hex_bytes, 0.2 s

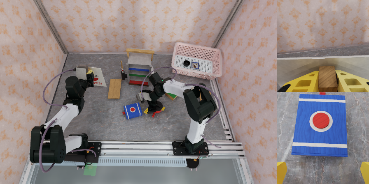R 37 880 421, -61 77 -20, -31 0 95, 93. L -283 709 551, 13 15 98, 99 0 -13, 18. Camera 939, 1 86 50, 100 -1 0

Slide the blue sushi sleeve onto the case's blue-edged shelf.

8047FD801800800800014800800800800800800FFF
